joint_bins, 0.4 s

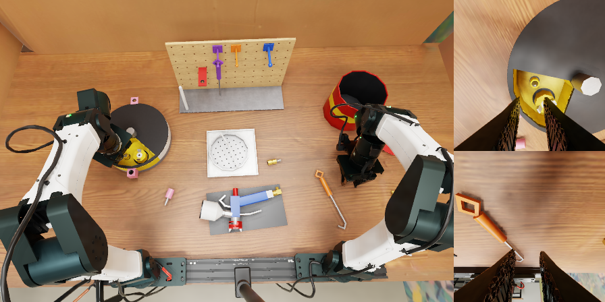R joints -14 106 67 -71 7 -15, 225 -326 57, -37 -3 -93, 4 -100 1, 31. L joints 12 98 70 -53 -8 -48, 324 340 95, 11 15 -98, 87 -49 2, 30. Camera 68 26 801, 34 0 -94, -3 -100 -1

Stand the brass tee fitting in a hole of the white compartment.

93 139 137 130 125 139 85 128 143 157 109 137 176 95
